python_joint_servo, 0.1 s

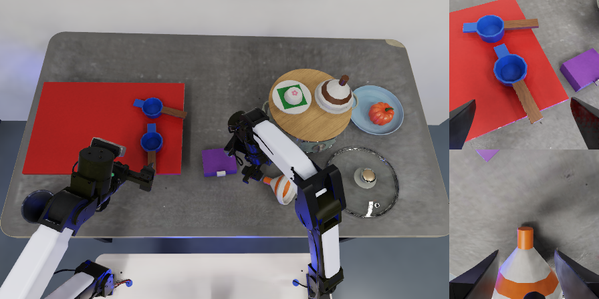R joints 31 121 99 -82 9 -25, 313 -153 71, -17 -27 -95, 84 -55 1, 50. L joints -22 58 60 -45 -2 -1, 282 196 241, 66 -25 -71, -35 -94 0, 87. Camera -1 -3 993, 38 -3 -92, -1 -100 3
right.servo_j([0.533, 2.104, 1.734, -1.438, 0.154, -0.442])
right.gripper.move(0.050)
left.servo_j([-0.385, 1.013, 1.049, -0.788, -0.026, -0.017])
left.gripper.move(0.087)

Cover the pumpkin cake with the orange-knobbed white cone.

right.servo_j([0.530, 2.102, 1.732, -1.451, 0.151, -0.445])
left.gripper.move(0.088)
